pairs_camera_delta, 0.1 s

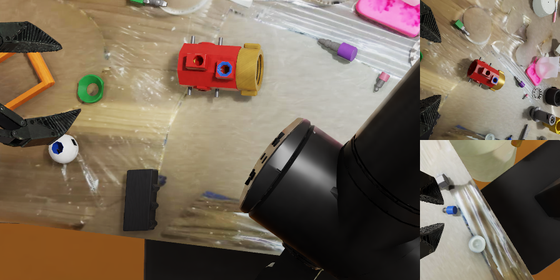R 165 79 814, 25 11 96, -78 -57 26, 29. L -159 -70 824, 73 -13 67, 31 93 -17, 77. Camera 901, -25 -8 -96

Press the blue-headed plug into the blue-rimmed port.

R: position x=+5 y=+6 z=+3 rotation rx=-0.3 ry=+0.1 rz=-1.1 grip=+1 | L: position x=+0 y=+0 z=+0 grip=+1
